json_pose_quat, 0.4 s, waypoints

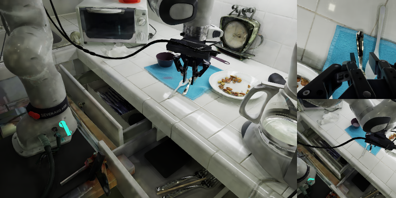R 443 -238 252, 0 0 -100, -37 93 0, 29. Camera -131 -672 691, 52 60 -60, 76 -65 1
{"arm": {"position": [0.443, -0.238, 0.252], "rotation": [0.001, 0.186, -0.983, 0.000], "gripper": 0.029}}

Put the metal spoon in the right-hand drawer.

{"arm": {"position": [0.441, -0.237, 0.217], "rotation": [0.002, 0.199, -0.980, -0.001], "gripper": 0.030}}
